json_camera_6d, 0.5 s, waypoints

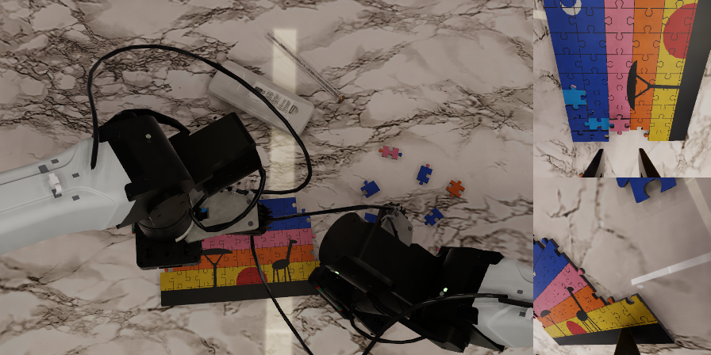R 66 123 849, -45 8 89, 68 68 29, 0. L -106 70 829, -2 33 95, 10 94 -32, 27. Camera 859, 2 -32 -95
{"right": {"position": [0.066, 0.123, 0.849], "rotation": [0.576, -0.733, 0.363, 0.680, 0.676, 0.285], "gripper": 0.000}, "left": {"position": [-0.106, 0.070, 0.829], "rotation": [0.995, -0.089, 0.048, 0.100, 0.941, -0.323], "gripper": 0.027}}

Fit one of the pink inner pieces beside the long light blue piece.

{"right": {"position": [0.076, 0.123, 0.856], "rotation": [0.596, -0.729, 0.336, 0.690, 0.679, 0.250], "gripper": 0.000}, "left": {"position": [-0.106, 0.069, 0.833], "rotation": [0.994, -0.094, 0.060, 0.109, 0.940, -0.322], "gripper": 0.016}}
